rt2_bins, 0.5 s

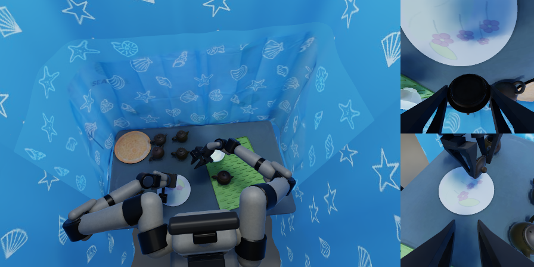R 370 22 146, -40 66 -64, 85 53 1, 29. L 320 158 104, 37 -8 -93, 21 98 -1, 53. Camera -96 5 1268, 51 -2 -86, -7 -100 -2

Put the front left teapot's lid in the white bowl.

0 133 158 135 144 138 148 175 130 121 135 119 95 70 134
